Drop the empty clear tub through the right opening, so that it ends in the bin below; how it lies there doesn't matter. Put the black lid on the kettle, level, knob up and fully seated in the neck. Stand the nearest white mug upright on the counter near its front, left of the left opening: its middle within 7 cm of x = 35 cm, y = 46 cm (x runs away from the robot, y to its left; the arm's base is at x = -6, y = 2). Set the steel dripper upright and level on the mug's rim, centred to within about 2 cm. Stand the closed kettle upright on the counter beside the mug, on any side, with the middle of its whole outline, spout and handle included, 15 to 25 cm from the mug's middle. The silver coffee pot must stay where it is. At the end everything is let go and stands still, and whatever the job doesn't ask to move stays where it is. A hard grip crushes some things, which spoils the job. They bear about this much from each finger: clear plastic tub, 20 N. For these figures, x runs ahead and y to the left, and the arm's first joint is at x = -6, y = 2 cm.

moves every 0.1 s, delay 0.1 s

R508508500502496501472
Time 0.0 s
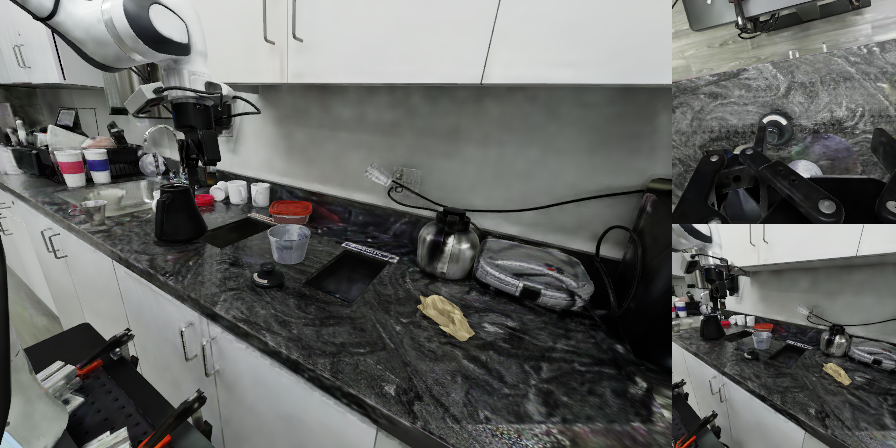C521 R427538395512597479429523567089e377443299

R516515501505492501472
R533532501509483502476
R547545500513476503486
R559556499516470504500
R565562498517466504500
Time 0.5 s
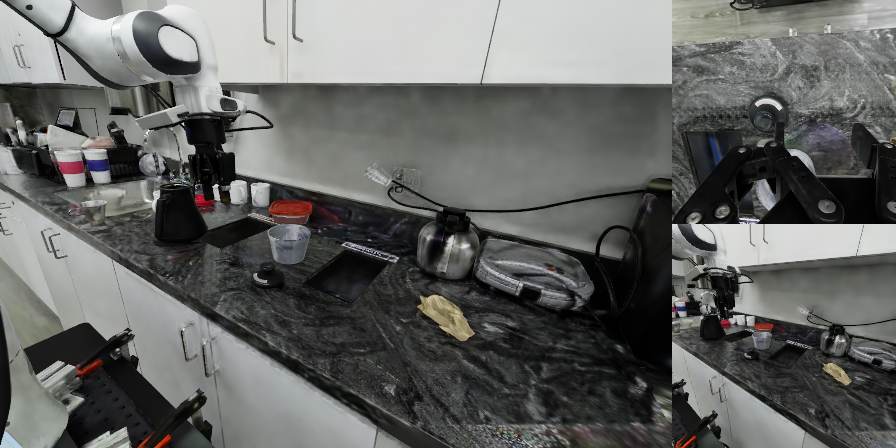C521 R438549397511599495416513553062e381442300

R563562499517466504500
R559560501517468504500
R545547504513474504500
R534536506510480502500
R520521507505487500500
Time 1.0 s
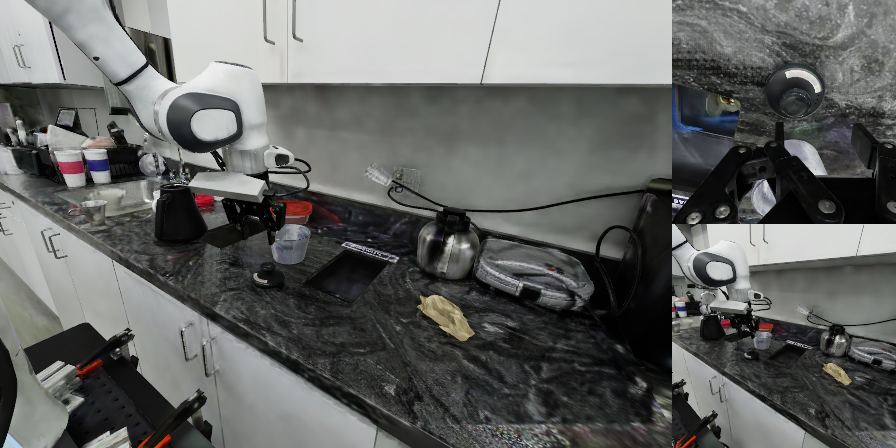C521 R458570395504598518402500521062e392441307

R511509509503492499500
R506501509502496499500
R504497509502498500500
R504497507
R505497505
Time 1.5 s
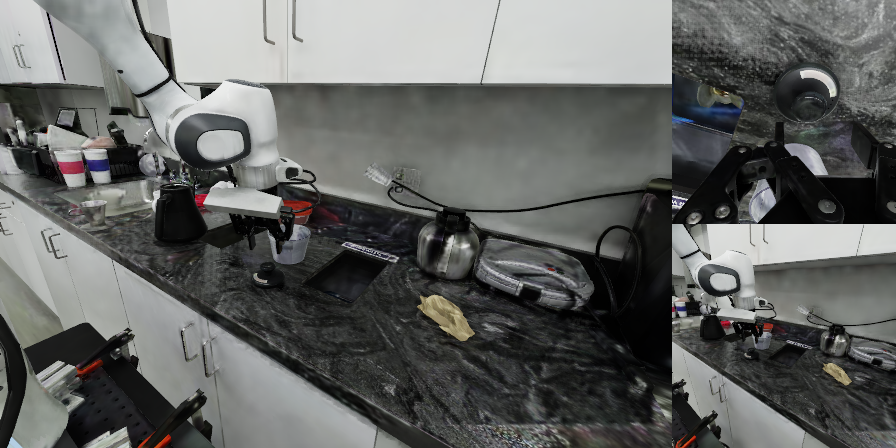C521 R460572396503598520401500516062e396441311

R504499504
R503500502
R501501501
hold
hold
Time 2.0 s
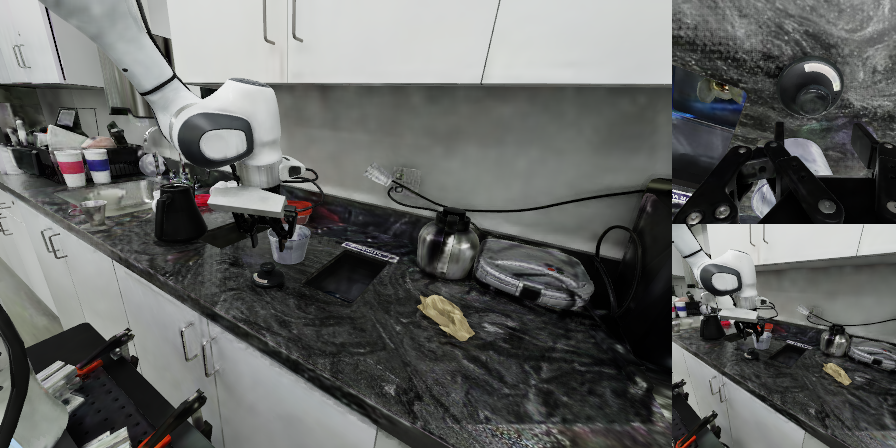C521 R461572397503598521401500515062e397441311

hold
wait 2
R499508500
R499516500
R499526500
R498534499
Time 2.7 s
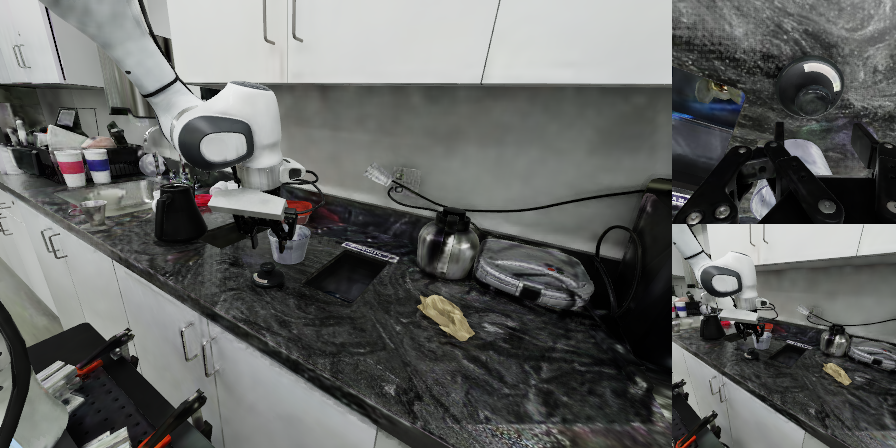C521 R461574397502598521401499515062e398442314

R498535498
R498533497
R499524497
R500516497
R500507498500499499460
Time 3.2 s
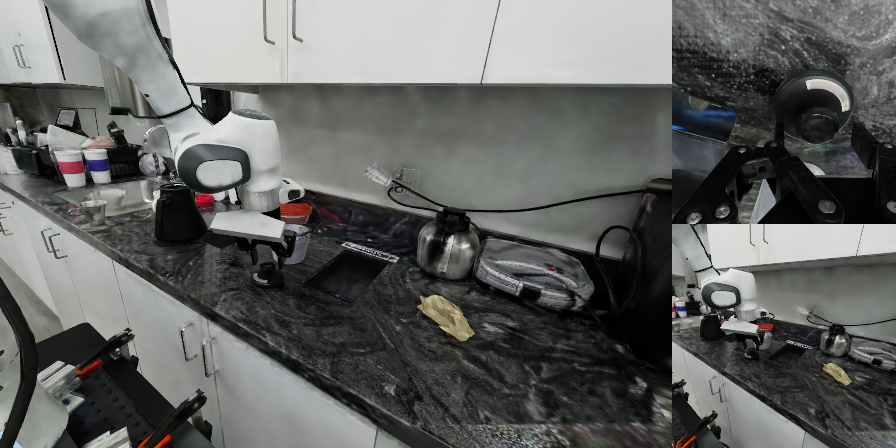C521 R461585397502598520401499515060e401443323

R500502499500499499460
R500500499500500499460
R500499500500500499460
R500500499500500499461
R500500499500500499461
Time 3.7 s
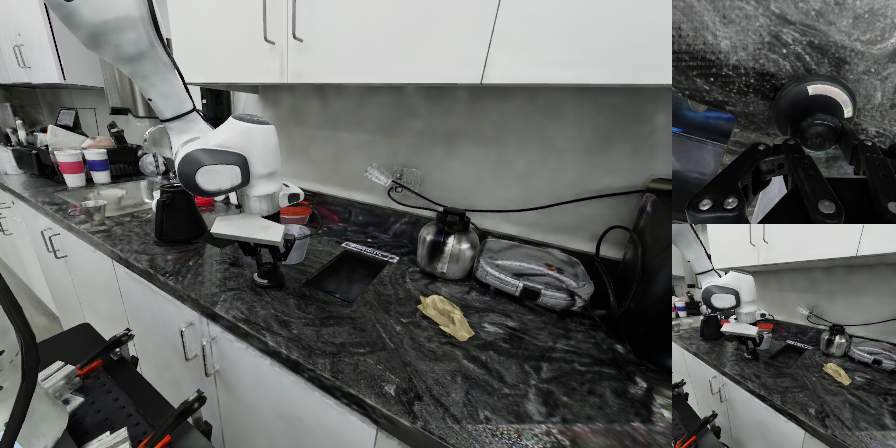C521 R461586397503598520401500515039e402443324

R499491499500500500461
R497482499
R484467500501500500490
R469453501502499501490
R449442502503498502490
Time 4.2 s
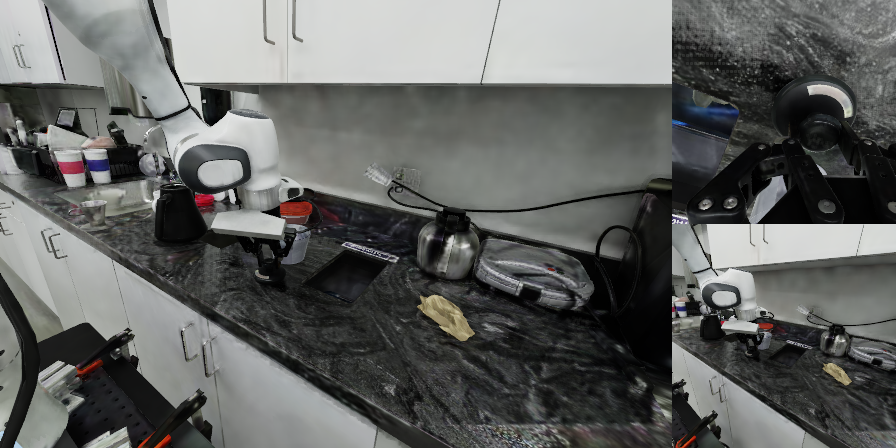C521 R460581399505598520401502513039e399443318

R434435502504497502490
R430432506505497501490
R432431510505496500490
R441433519504496499490
R448435527504496499490
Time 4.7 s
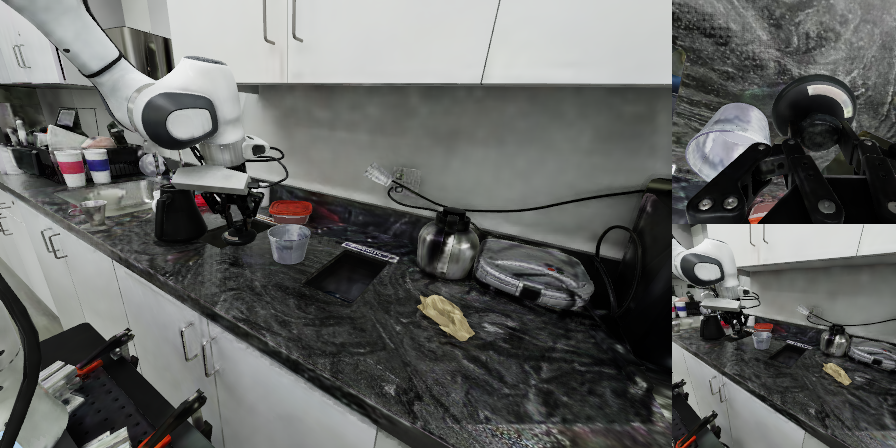C521 R435556409502596529400501506039e389442299

R452443538503496499490
R455449546503495499490
R449462551502495500490
R442473554502495500490
R435485554501496501490
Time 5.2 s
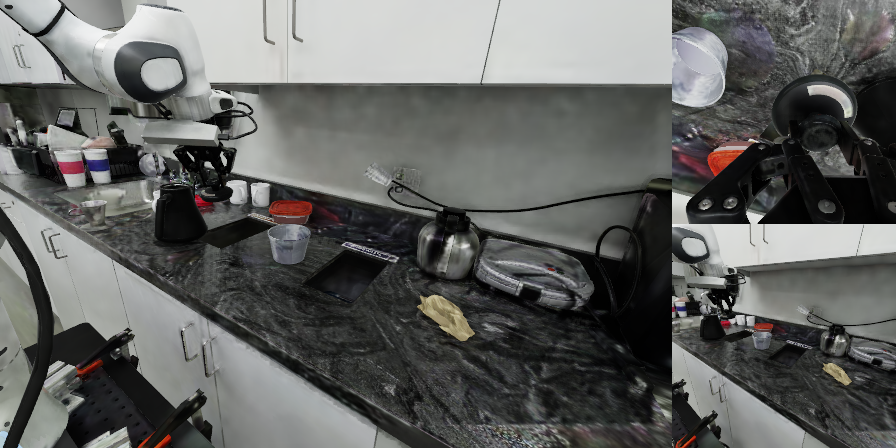C521 R418539425503593536400503498039e385443295

R431492555501496501490
R430497557502497500490
R430500558503497500490
R434502555502497500490
R439503552502497500490
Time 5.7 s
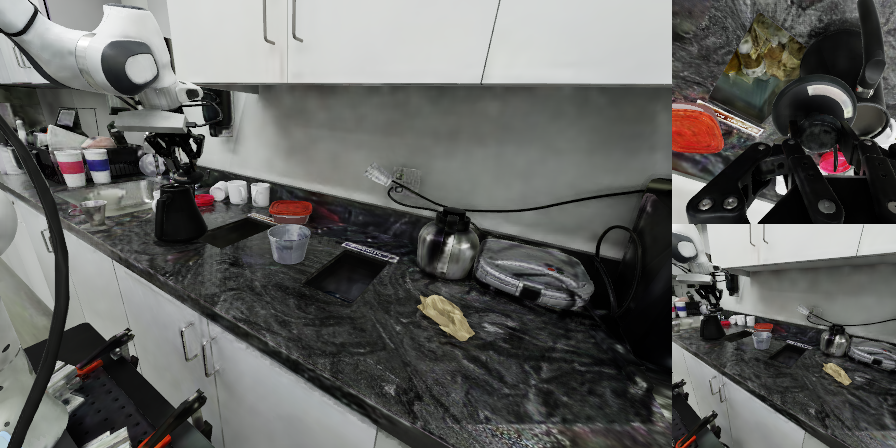C521 R391537444500592540400504491039e385441306

R454502543
R466501535501499500490
R482500523
R492499514
R498499508
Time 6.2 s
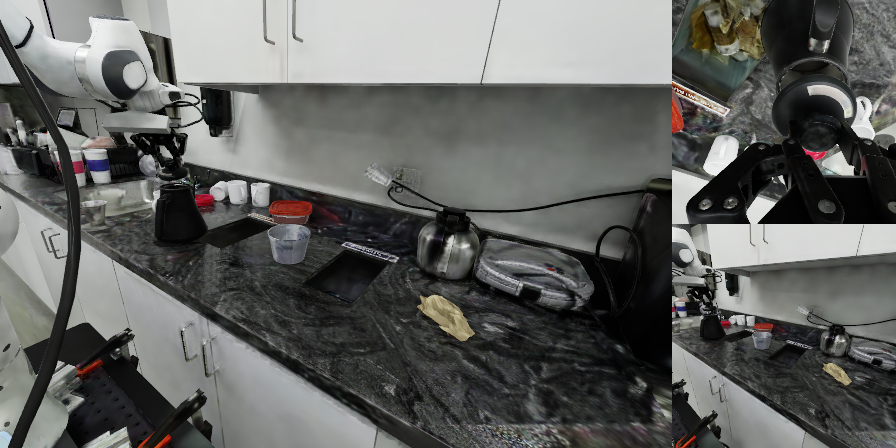C521 R378538455498591542401503488039e385441316

R500498505
R500498503
hold
hold
R503501499
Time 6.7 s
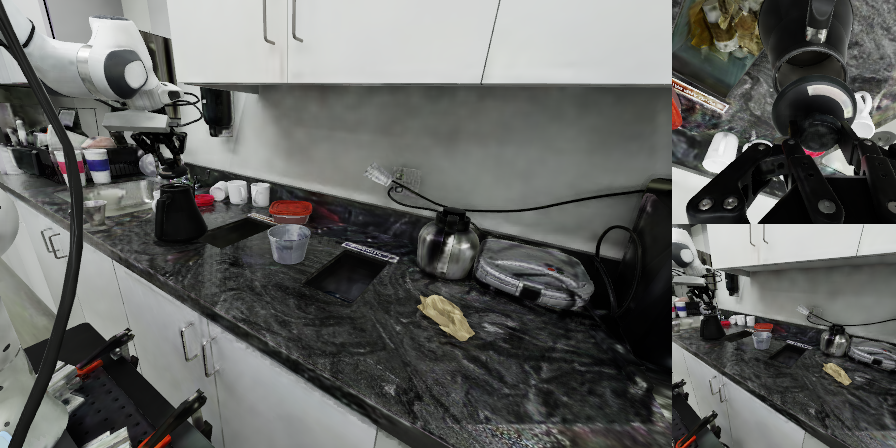C521 R377537456499591542401504489039e385442318

R503501499
R502501499
hold
hold
hold
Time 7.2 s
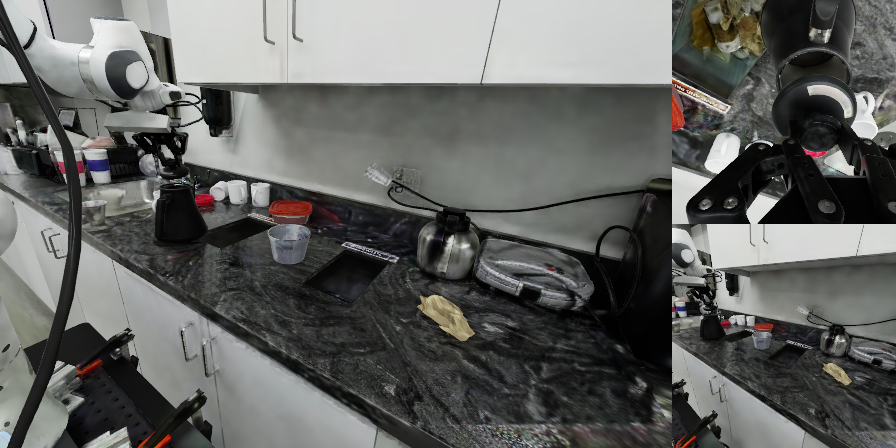C521 R378538456499591542401504490039e385442318

hold
R500506498
R500512497
R500518497
R500521497
R500519496
R500515495
R500510493
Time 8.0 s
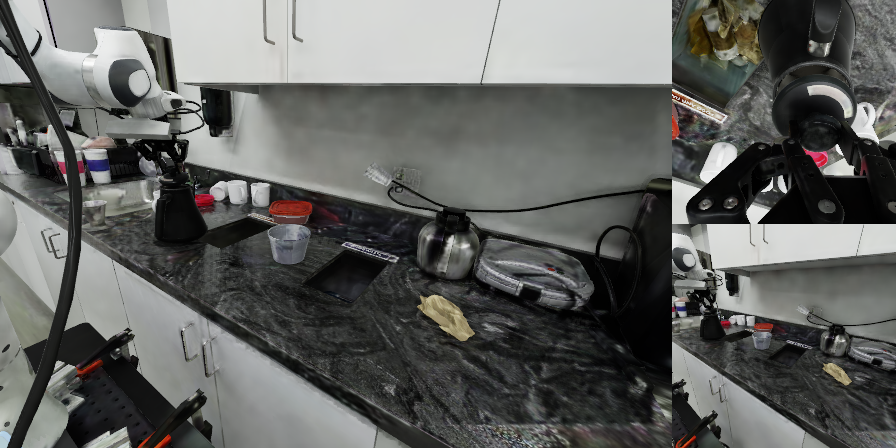C521 R378543455499592539401504489039e386442321

R500506490503501500490
R500504490503501500490
R500502489503501499490
R500503488
R500503488501501500490
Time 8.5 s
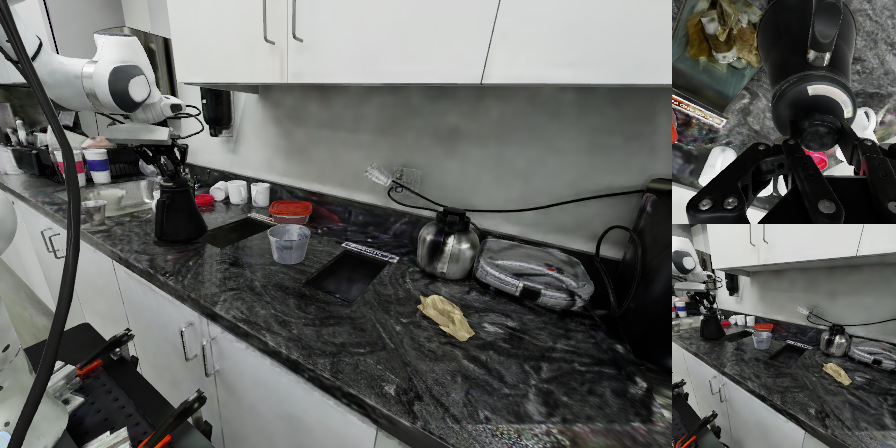C521 R378545455499592540401504489039e386442321

R500504488498500500490
R500505488495500500490
R500506488493500501490
R500507488491500501490
R499507491490500501490
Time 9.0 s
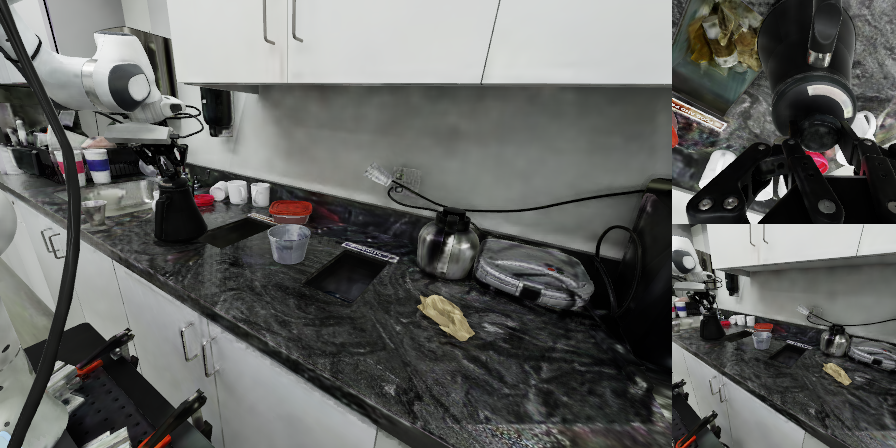C521 R378545453500593536401504489039e386442321

R499508494490500502490
R499508498489500502490
R499509501489500502490
R500509505490500502490
R500509509490500502490
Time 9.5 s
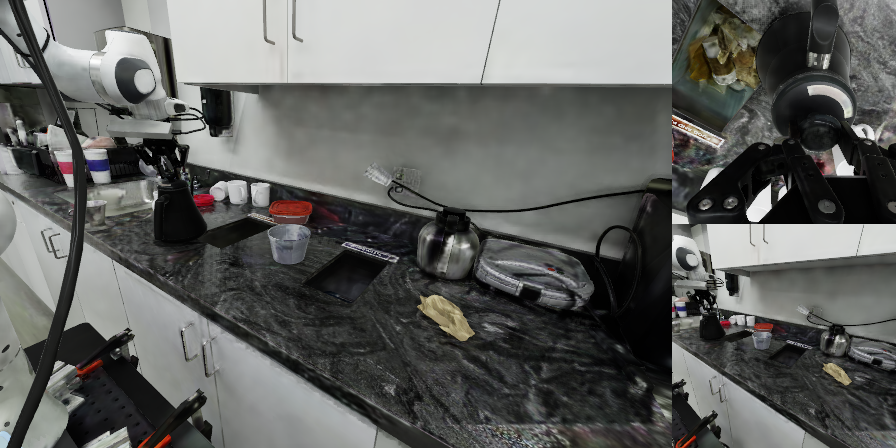C521 R378546453499597526401502489039e387443325

R500508507493500501490
R499506504495500501490
R499505500496500500490
R500504496
R500503496
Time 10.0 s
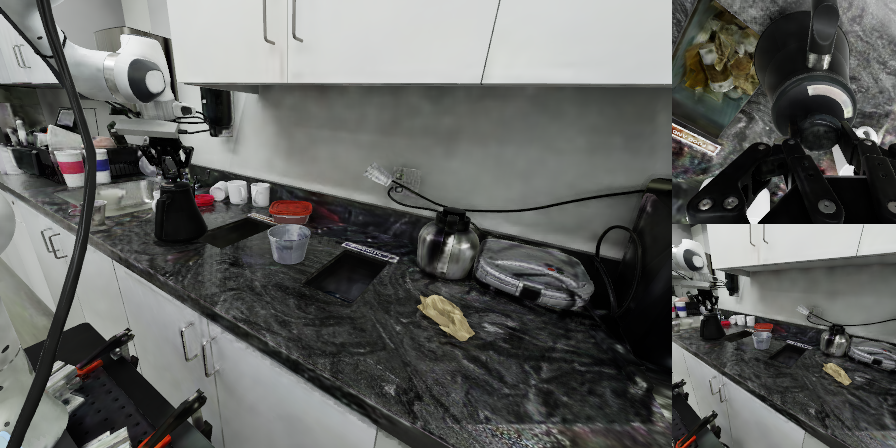C521 R378548456498598521401500489039e388444330

R500502496
R500502496
R499502496
R499502497
R499502497
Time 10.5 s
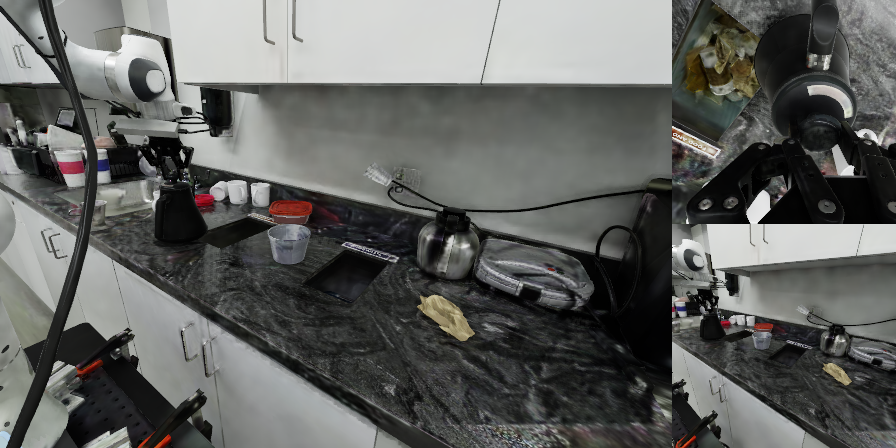C521 R378548455498598520401500489039e388444330

R499502497
R499502498
R499502498
R499501498
R499501498
R499501498
R499501498
R499501498
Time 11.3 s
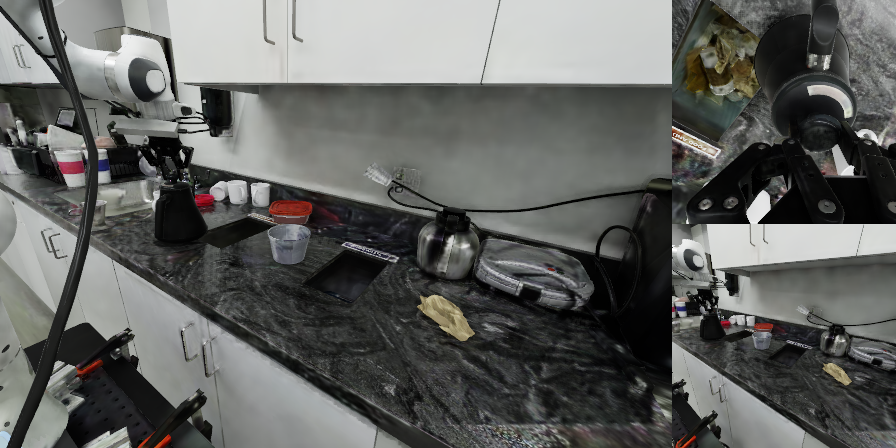C521 R378548455498598520401500489039e388444330

R500501498500500500540
R500501498500500500540
R500501498500500500540
R500498503502500501540
R500496513503500501533
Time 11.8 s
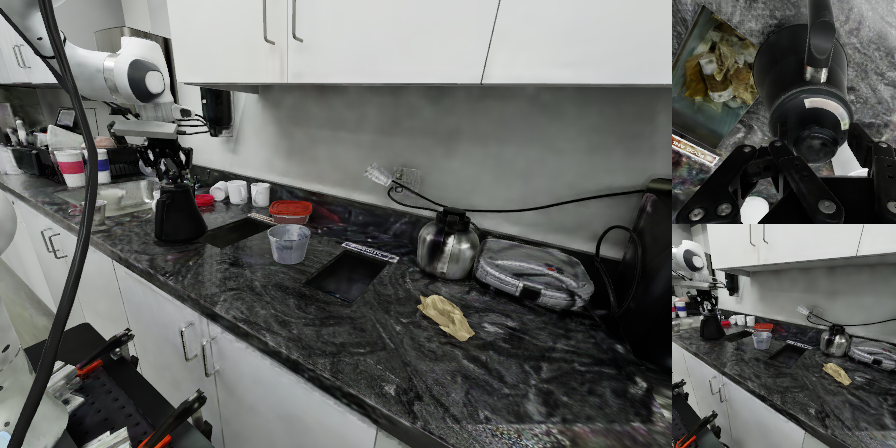C521 R378550453498599517401500489071e388444331

R499495522504500501523
R498499530504500501514
R497505536504500500500
R497514535503500500500
R497521533503500501500
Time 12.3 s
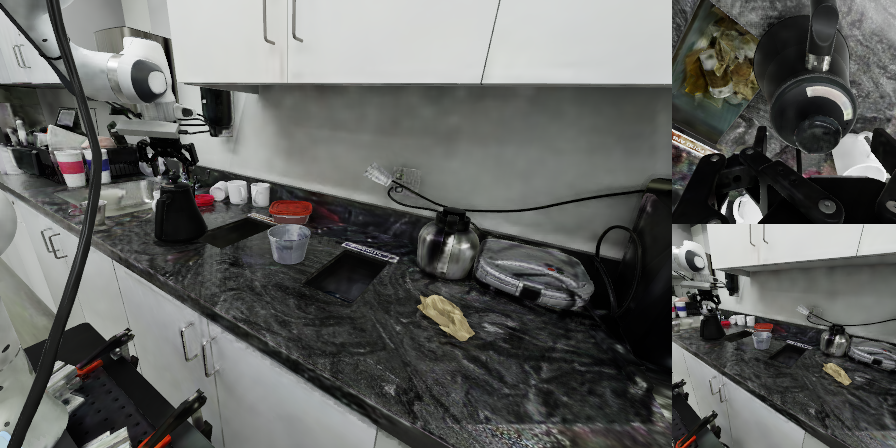C521 R378550457499598518401500489089e389445334

R497525526503500501500
R498525520503500501500
R500519508504500501500
R501512498504500501500
R502505488504500500500
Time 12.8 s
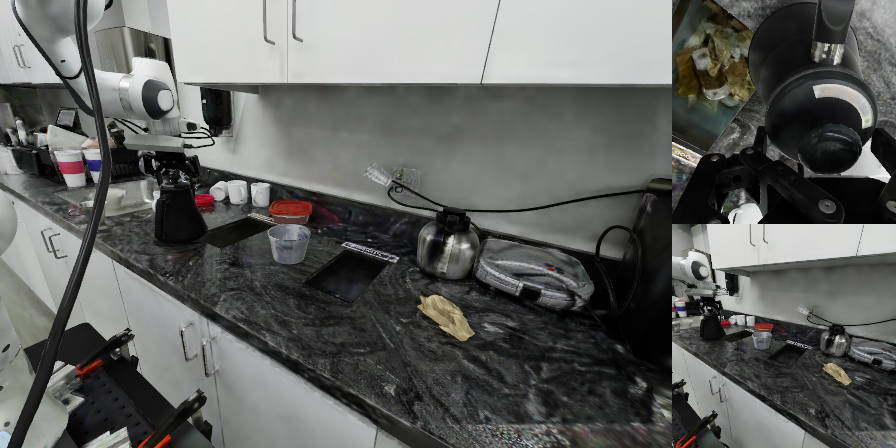C521 R377560460498599517401499489089e390447340

R504500481504500500500
R503495484505500500500
R503493489505500500500
R502493495505500501460
R501493500504500501460
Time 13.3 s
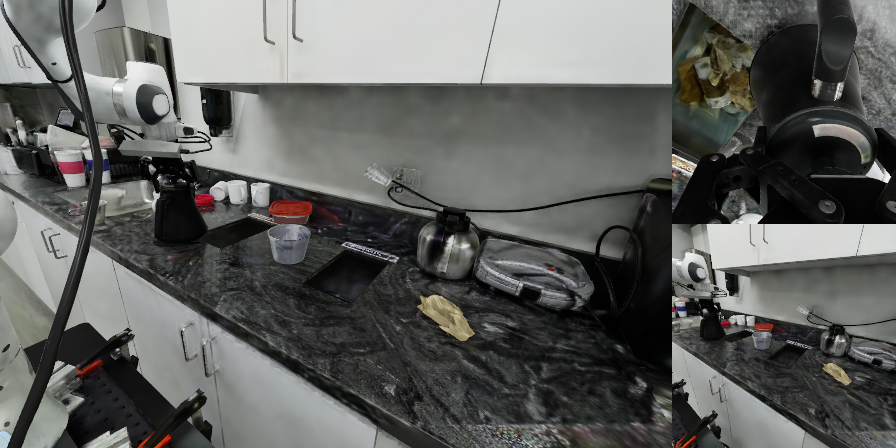C521 R378561454499599517401501489085e389446337

R500495502504500502460
R499495503504500502460
R499486503504500502460
R499477503503499501460
R501467501
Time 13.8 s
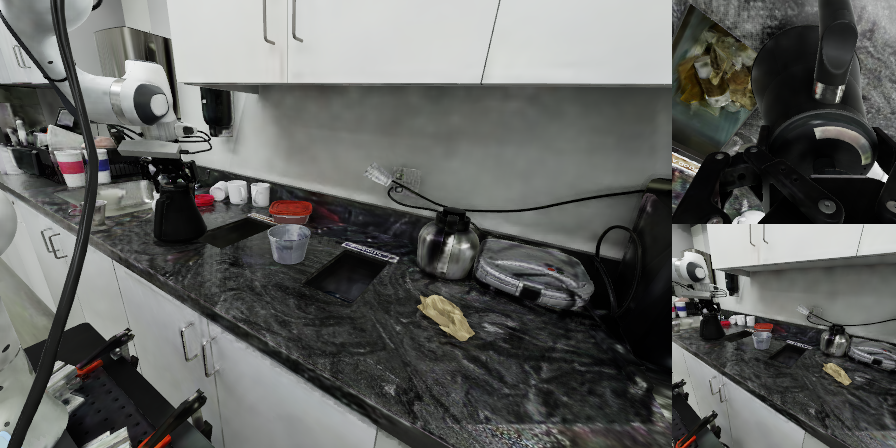C521 R378560454498598519400499490085e389445334

R503458499
R511459482
R518464465
R527475448
R533484436
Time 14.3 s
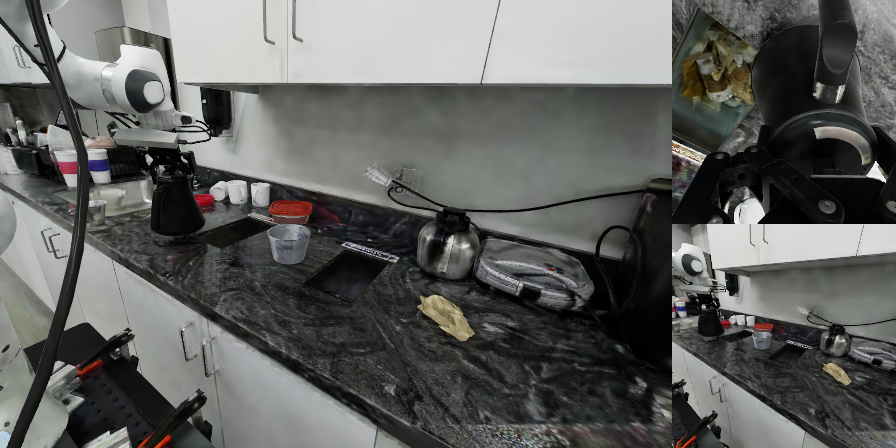C521 R381552446497598520401499490085e387443323

R534491433
R533494435
R526493449
R520491462
R512488480
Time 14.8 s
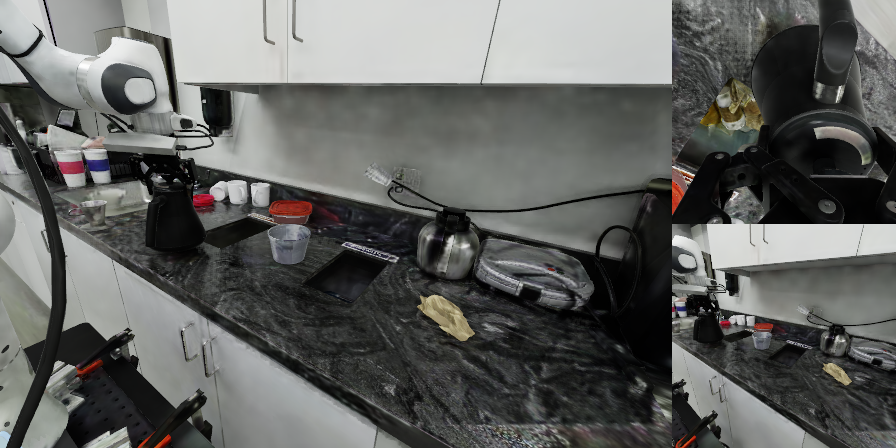C521 R390555426497598518401499490085e385441308

R507486493
R504485502
R503485506
R503488506
R503491505
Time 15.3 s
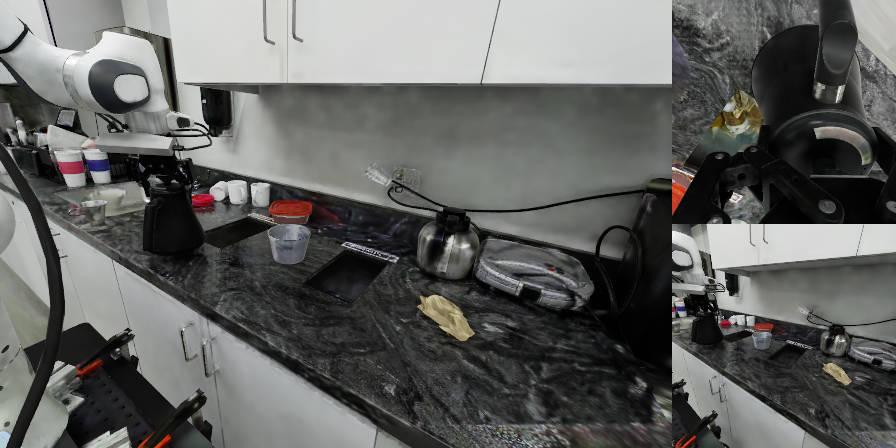C521 R392553423498598520401500489085e384442302

R502495504
R501498503
R500500502
hold
hold
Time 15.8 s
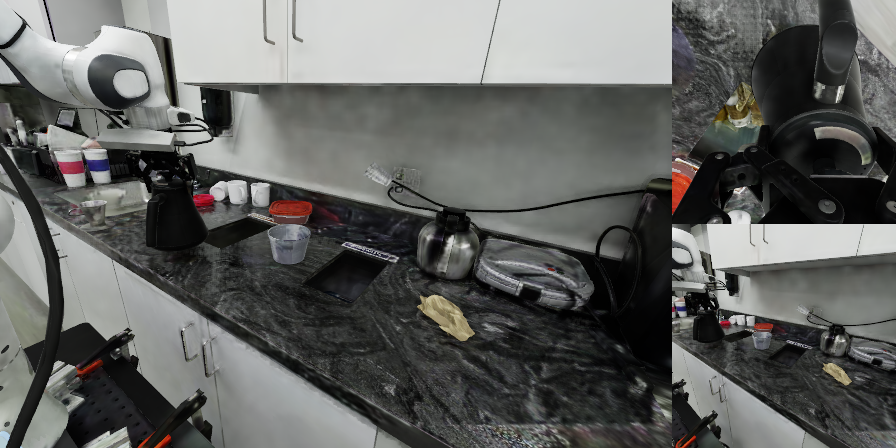C521 R392551424498598522401501489085e383442301

R499502500
R499502500
hold
hold
hold
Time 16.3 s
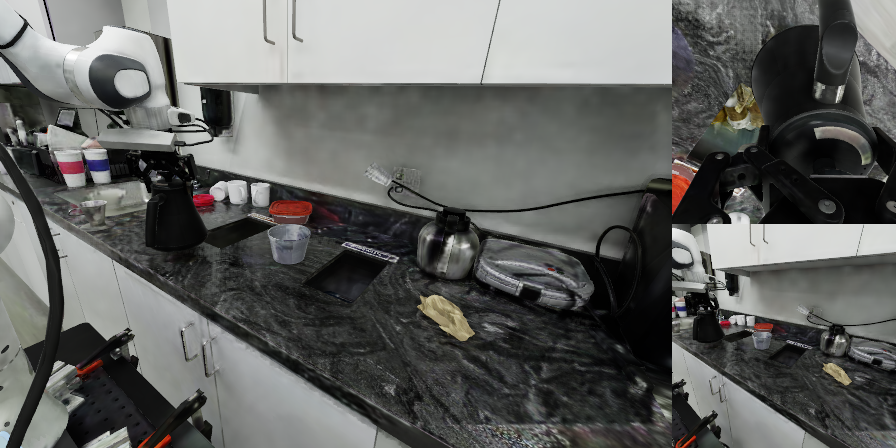C521 R392552424498598521401500489085e383442302

hold
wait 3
R500508500
R500517500
R500524500
R500528501
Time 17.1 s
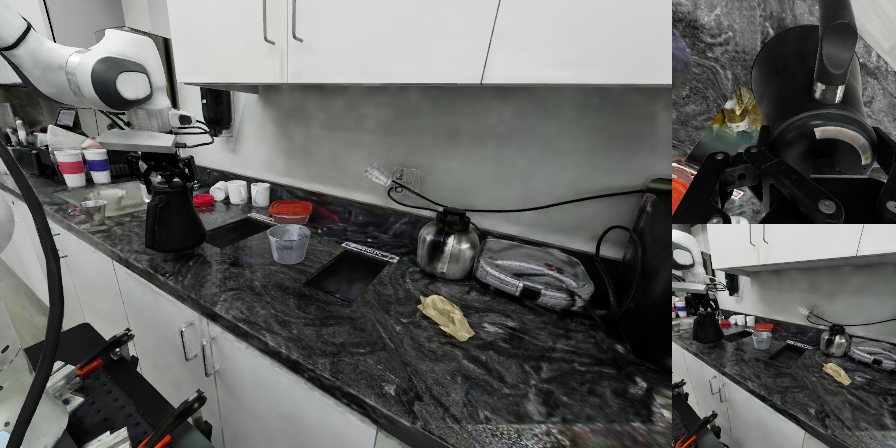C521 R392554424497598519401499489085e384442304

R500524501
R500518501
R500511501503500499514
R499505501503500499505
R499503501503500499505
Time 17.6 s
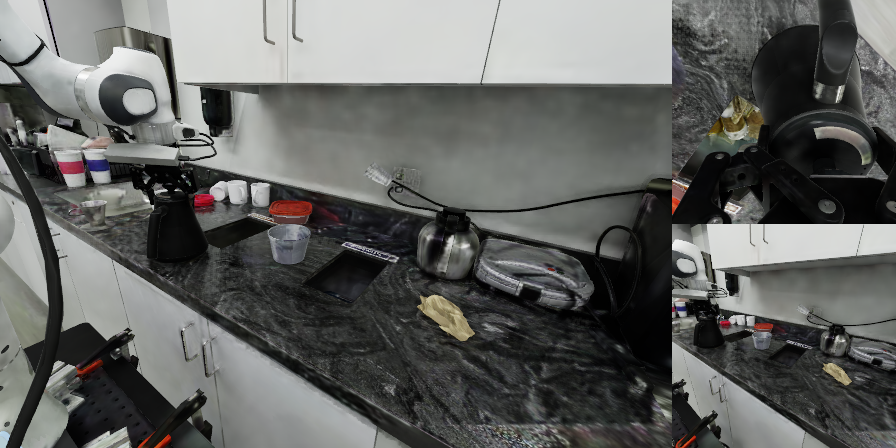C521 R392559425497598518401499489089e385441308

R499503500503500499500
R499495497
R500486496
R495479501
R491476506499501500500
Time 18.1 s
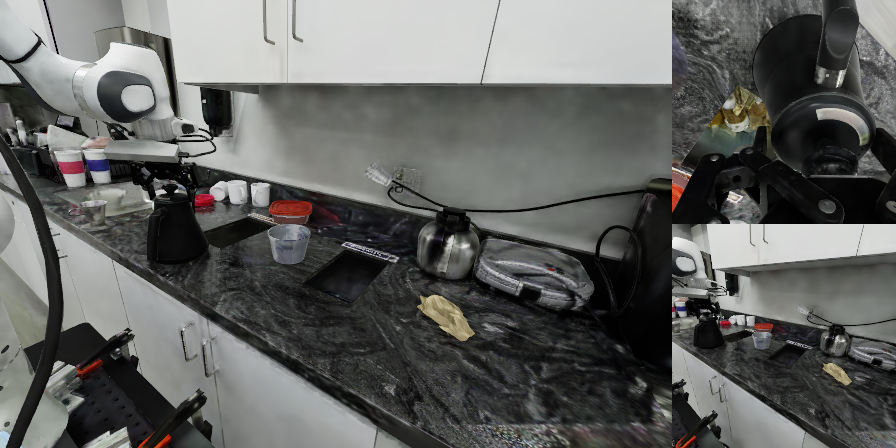C521 R392555426498598522401500489089e384441307

R478483523497503500500
R467493539495504500500
R457506556494505500500
R453517568493506500500
R453525576492506500500
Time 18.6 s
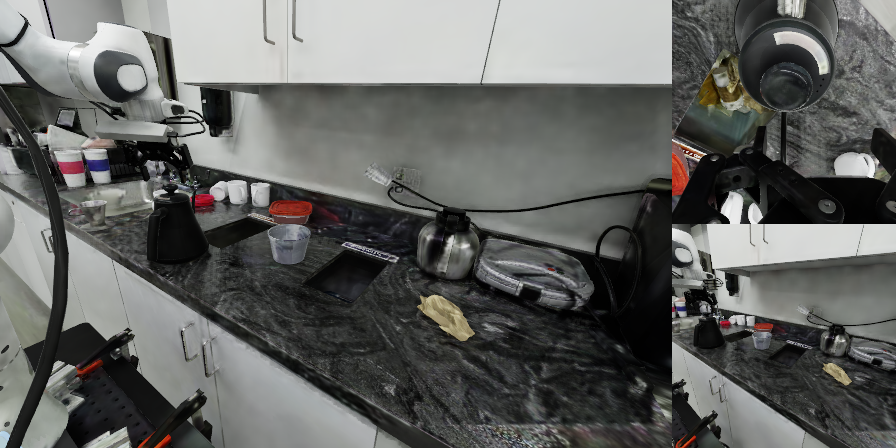C521 R378548443499597523400501492089e385443318

R453530580491506501500
R453533582492506501500
R452534583492506501500
R450535582493506500500
R447536582493505500500
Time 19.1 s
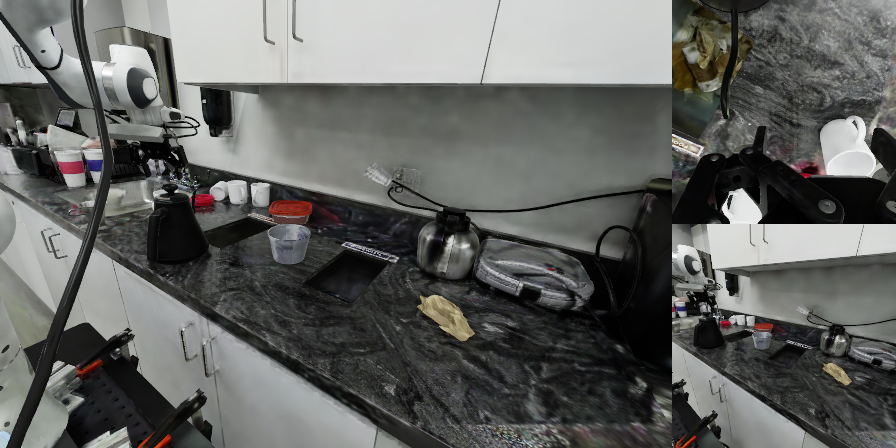C521 R362554471499598519400499497089e388452347

R449535578494505499500
R452535574494505499500
R463532560495504498500
R472529548495503497500
R484523530496503497500
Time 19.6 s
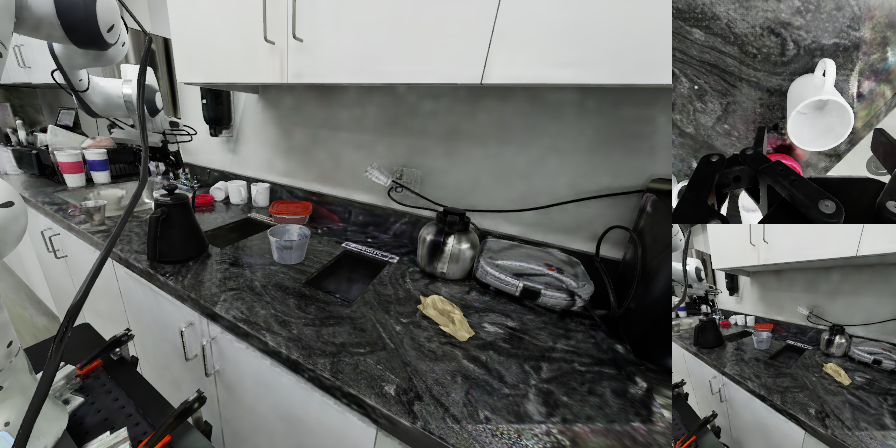C521 R348560491497599516400497500089e387465367

R491517517497502496500
R496513508497502496500
R498511502497502496500
R498511499497502496500
R497512498498501496500
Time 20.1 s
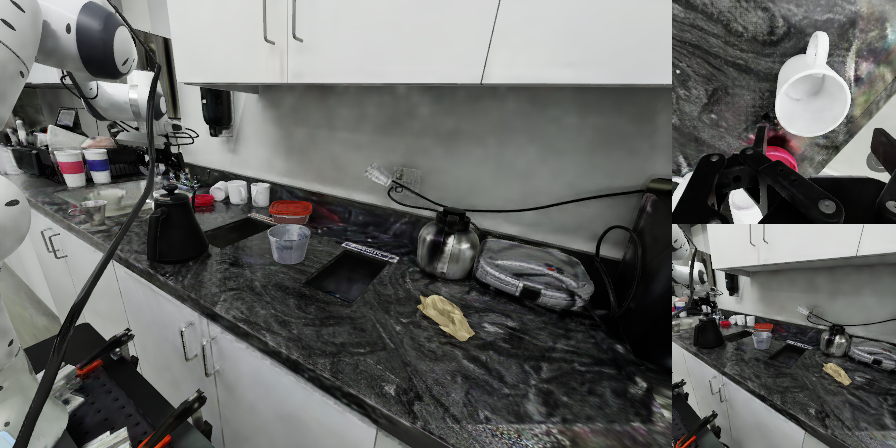C521 R347562496497599515400497502089e384473374

R496512498498501496500
R497509499
R499505500
R502501501
R503498501
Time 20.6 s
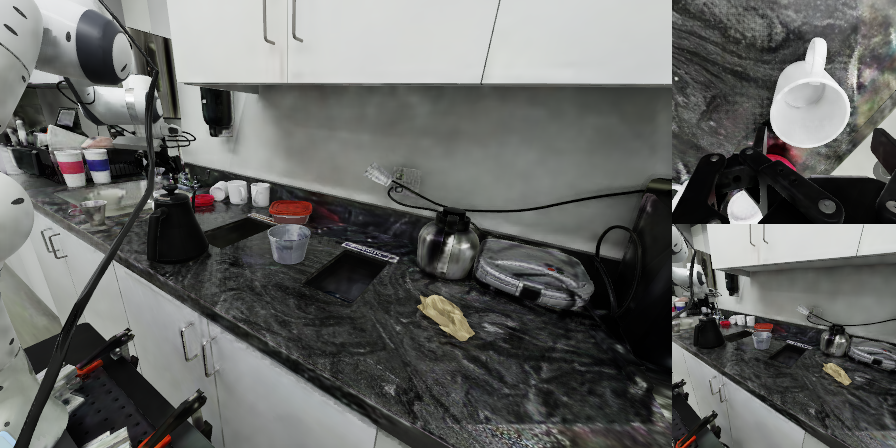C521 R345565496501599513400500503089e383474375

R503498500
R501499499
R500500498
R500500498
R500500498
R500500498
R500500498
R500500498
R500508500
R499516501
R499527502
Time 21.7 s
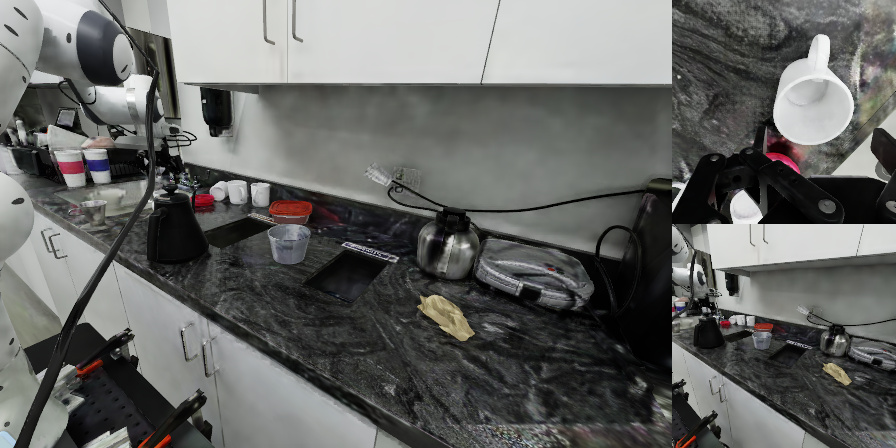C521 R346566496501599513400501503089e383475376

R499534503
R499534505
R499532506
R499523507503500501500
R499514506503500501500
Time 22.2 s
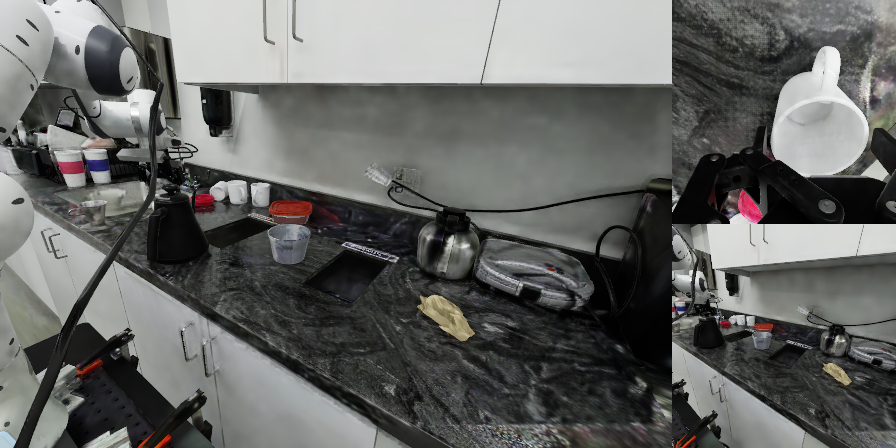C521 R346577495501599510400501502089e383478378

R499507506504500501500
R500502506504500501500
R500501505503500501460
R501501505503501500460
R501501504503501500460
